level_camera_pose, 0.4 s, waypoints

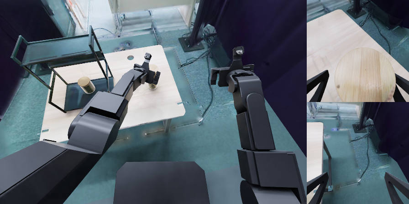R 294 448 385, 11 55 83, 99 -15 -3, 99. L -29 592 505, 35 63 69, 90 -1 -44, 99. Base. Camera 715, -2 88 47, 100 2 0
R573612346511555583599485497099 L493648376535563569590499456099 B500500500

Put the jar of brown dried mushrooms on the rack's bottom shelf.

L493650376534564568590499456089
